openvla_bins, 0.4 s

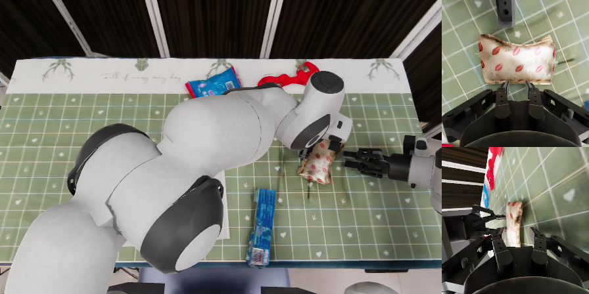R 386 39 856, -79 -13 59, 46 52 72, 51. L 266 9 883, 13 44 89, -42 83 -36, 34. Camera 851, 1 -37 -93

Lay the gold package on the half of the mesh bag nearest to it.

120 124 129 128 128 128 152 128 128 128 128 128 128 102
